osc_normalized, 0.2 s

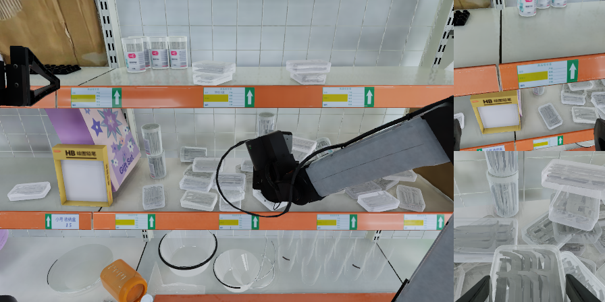R 369 -158 82, 91 -20 -36, -19 -98 4, 52. L 174 263 350, 93 -16 -33, -17 -99 0, 98. Camera -215 -20 438, 89 -2 -46, -2 -100 0

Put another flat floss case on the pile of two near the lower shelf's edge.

[-0.003, -0.004, 0.042, -0.004, -0.003, -0.011, 0.15, 0.000, 0.000, 0.000, 0.000, 0.000, 0.000, -1.00]
